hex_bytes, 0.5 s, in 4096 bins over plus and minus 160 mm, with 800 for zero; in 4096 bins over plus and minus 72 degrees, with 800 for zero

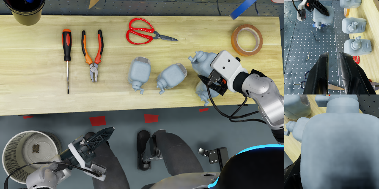R 311 719 148, -43 77 47, 58 -16 80, 60. L 54 734 -18, 81 2 58, -1 100 -1, 15. Camera 876, 18 98 10, 98 -18 0

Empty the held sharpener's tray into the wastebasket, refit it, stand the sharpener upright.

6A3A1A85A6E98069EBC288008027FD8017FD800CE0
